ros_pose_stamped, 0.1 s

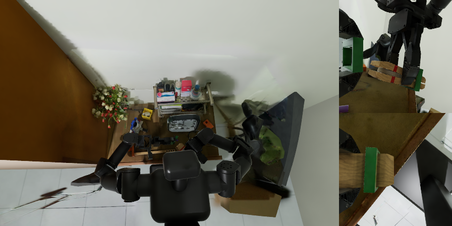R 180 -74 91, -7 23 -97, -64 74 22, 54. L 261 -4 144, 2 -99 -14, -17 13 -98, 54. Camera 72 40 1344, 33 -1 -94, -4 -100 0
right_pose: {position: {x: 0.1797, y: -0.0742, z: 0.0910}, orientation: {x: -0.341, y: 0.932, z: 0.123, w: 0.008}}
right_gripper: {position: 0.0539}
left_pose: {position: {x: 0.2612, y: -0.0035, z: 0.1444}, orientation: {x: 0.071, y: -0.750, z: 0.655, w: 0.050}}
left_gripper: {position: 0.0540}

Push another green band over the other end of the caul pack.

right_pose: {position: {x: 0.1796, y: -0.0744, z: 0.0910}, orientation: {x: -0.341, y: 0.932, z: 0.123, w: 0.008}}
right_gripper: {position: 0.0125}
left_pose: {position: {x: 0.2488, y: -0.0178, z: 0.1331}, orientation: {x: -0.031, y: -0.805, z: 0.592, w: 0.025}}
left_gripper: {position: 0.0128}
